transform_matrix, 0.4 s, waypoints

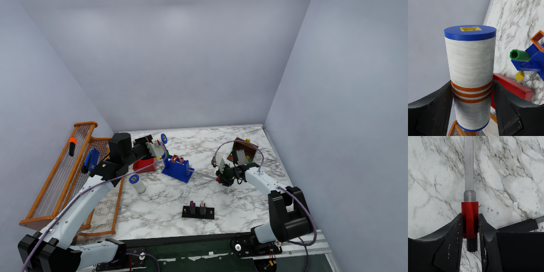R 296 -174 73, 29 64 -71, 90 -43 -1, 20. L 398 150 300, 78 -51 -37, -56 -30 -77, 50. Camera -111 -68 879, 67 -4 -74, -8 -100 -2
right matrix: 0.310 0.904 0.293 0.296 0.639 -0.426 0.640 -0.174 0.703 -0.011 -0.711 0.073; gripper: 0.020
left matrix: -0.281 -0.559 0.780 0.398 -0.809 -0.299 -0.506 0.150 0.516 -0.773 -0.368 0.300; gripper: 0.050

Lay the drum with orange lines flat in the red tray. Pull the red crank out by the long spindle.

right matrix: 0.310 0.904 0.293 0.297 0.639 -0.426 0.640 -0.174 0.704 -0.010 -0.710 0.073; gripper: 0.000
left matrix: 0.126 -0.644 0.754 0.423 -0.741 -0.567 -0.360 0.181 0.659 -0.514 -0.549 0.285; gripper: 0.008
